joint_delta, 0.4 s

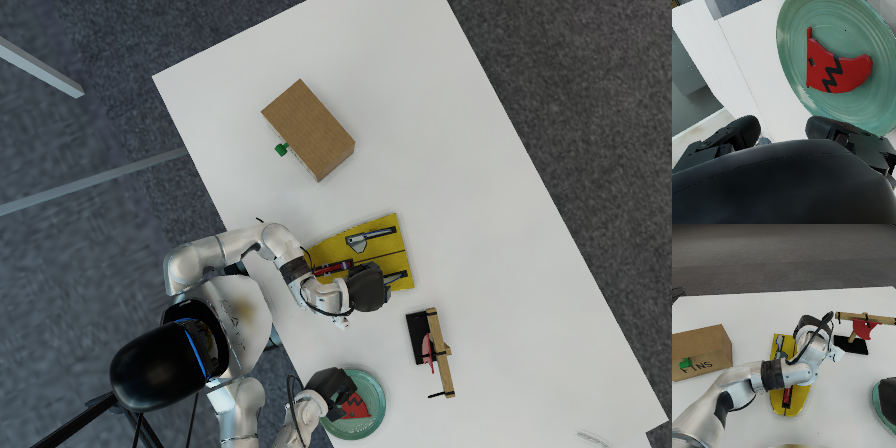R joints -25 -125 68 -55 -73 -4 13, 163 -288 103, 17 -83 -52, 29 55 -78, 36, tips -24 59 122, -24 109 123, -53 48 55. L joints -59 3 -65 6 72 53 -59, 322 -52 113, 3 6 -100, 82 -57 -1, 22, tips 24 66 121, 28 104 117, 58 47 55. Camera 298 64 1049, 2 4 -100, 92 -40 0

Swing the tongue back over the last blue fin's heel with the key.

R500500500500500500500504t500501500i500500500m500500500 L501497500503500500508478t500500500i500500500
